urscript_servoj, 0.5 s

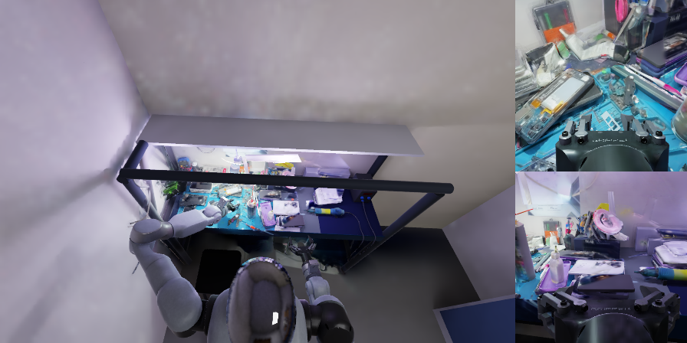R joints -106 73 31 127 12 -14 -1, 416 -219 109, 95 14 -29, 15 -99 0, 102. L joints -9 -42 83 -84 -87 8 -12, 662 161 28, 69 -34 -64, -51 -85 -10, 47. Camera -64 15 1239, 64 1 -77, 4 -100 2
servoj([-1.8480, 1.2778, 0.5407, 2.2212, 0.2167, -0.2505, -0.0152]) # right
rq_move(0) # right
servoj([-0.1561, -0.7260, 1.4495, -1.4688, -1.5115, 0.1406, -0.2176]) # left
rq_move(138) # left

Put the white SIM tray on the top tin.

servoj([0.0272, -0.7772, 1.3093, -1.5790, -1.6139, -0.0619, -0.6694]) # left
rq_move(137) # left
